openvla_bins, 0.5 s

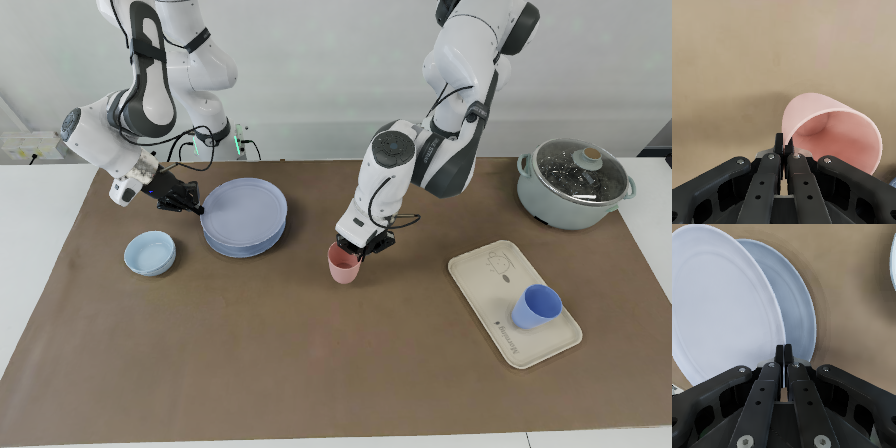R -360 -37 998, 46 46 76, -88 34 32, 4. L 57 74 879, -10 57 82, -99 3 -14, 4. Camera 892, 1 -57 -82

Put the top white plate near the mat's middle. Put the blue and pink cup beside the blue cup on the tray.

186 139 122 128 128 128 0 186 127 128 128 128 128 1
